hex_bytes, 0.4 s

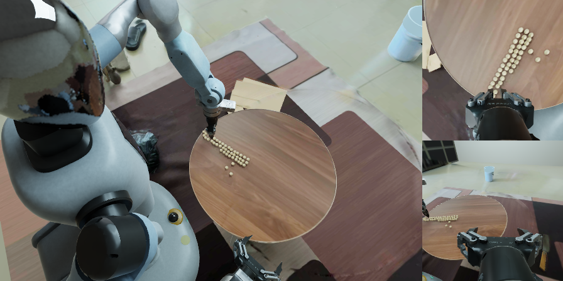R 159 886 170, 56 57 60, 73 1 -69, 104. L 4 1108 687, 1 100 0, -16 0 -99, 18. Camera 1152, 0 86 51, 100 0 0

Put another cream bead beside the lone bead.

8008008008008008000006E27198287EF7F58F5CEB
